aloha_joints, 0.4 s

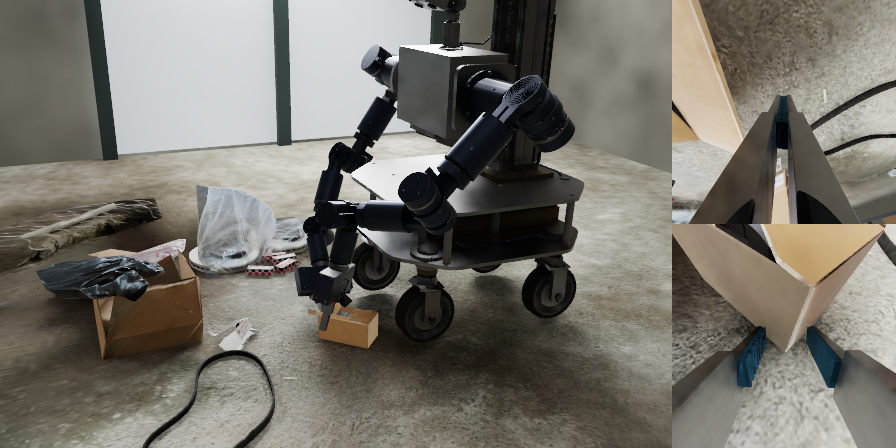R joints 124 -90 -9 29 -26 26 -128, 332 -14 23, 8 74 -67, 99 -1 10, 38. L joints -137 -87 -14 63 -33 -72 -20, 413 157 105, 25 1 -97, 64 74 17, 0. Camera 910 1612 944, -32 -88 -34, -94 34 0
[-2.385, -1.521, -0.250, 1.093, -0.584, -1.264, -0.344, 0.00, 2.164, -1.574, -0.156, 0.511, -0.461, 0.450, -2.239, 0.41]

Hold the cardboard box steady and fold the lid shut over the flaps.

[-2.400, -1.529, -0.246, 1.162, -0.590, -1.330, -0.388, 0.00, 2.164, -1.574, -0.156, 0.511, -0.461, 0.450, -2.239, 0.35]
